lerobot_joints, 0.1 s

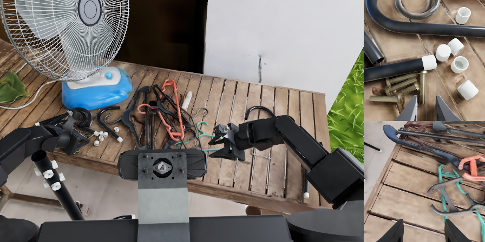R joints -37 37 43 -79 -21 61 14, 447 -131 79, 18 76 -62, 97 -4 23, 38. L joints 46 -43 -65 54 55 -31 -18, 557 291 13, 51 -49 -71, -68 -73 1, 17. Camera -85 -15 802, 67 -3 -74, -5 -100 0
{"right_j1.pos": -37.0, "right_j2.pos": 36.6, "right_j3.pos": 42.6, "right_j4.pos": -78.9, "right_j5.pos": -21.0, "right_j6.pos": 60.5, "right_j7.pos": 14.3, "right_grip.pos": 38, "left_j1.pos": 46.5, "left_j2.pos": -43.3, "left_j3.pos": -65.1, "left_j4.pos": 54.0, "left_j5.pos": 54.9, "left_j6.pos": -31.3, "left_j7.pos": -18.2, "left_grip.pos": 17}

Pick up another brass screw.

{"right_j1.pos": -39.9, "right_j2.pos": 32.6, "right_j3.pos": 43.5, "right_j4.pos": -80.6, "right_j5.pos": -18.0, "right_j6.pos": 60.2, "right_j7.pos": 14.0, "right_grip.pos": 40, "left_j1.pos": 47.2, "left_j2.pos": -42.8, "left_j3.pos": -65.4, "left_j4.pos": 52.9, "left_j5.pos": 54.2, "left_j6.pos": -32.1, "left_j7.pos": -17.9, "left_grip.pos": 16}
